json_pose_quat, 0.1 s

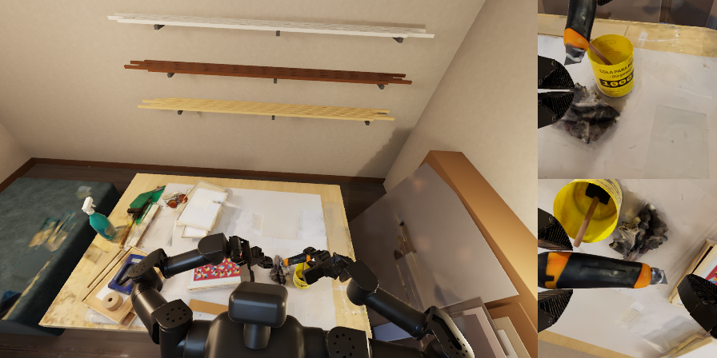R 379 -206 231, 52 35 -78, 67 40 63, 43. L 349 -35 193, 11 -61 -78, -16 77 -62, 2. Camera -122 -14 1241, 70 1 -71, 5 -100 4
{"right": {"position": [0.379, -0.206, 0.231], "rotation": [0.151, 0.463, 0.822, 0.296], "gripper": 0.043}, "left": {"position": [0.349, -0.035, 0.193], "rotation": [0.028, -0.092, 0.939, -0.329], "gripper": 0.002}}

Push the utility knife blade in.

{"right": {"position": [0.378, -0.206, 0.238], "rotation": [0.179, 0.412, 0.839, 0.308], "gripper": 0.000}, "left": {"position": [0.353, 0.021, 0.204], "rotation": [0.032, -0.153, 0.926, -0.344], "gripper": 0.039}}
